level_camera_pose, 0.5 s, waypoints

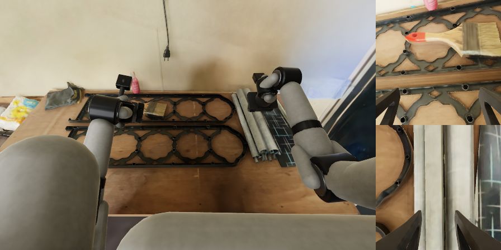R 270 499 568, -2 88 47, 100 0 4, 38. L -223 449 502, -12 67 74, 98 21 -3, 89. Base. Camera 579, 0 72 69, 100 0 0
R567625392498588547600500504038 L444612376488567574598521497089 B500500500

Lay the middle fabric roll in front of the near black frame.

R566625394498588548600499505038 L444612376488566574598521497089
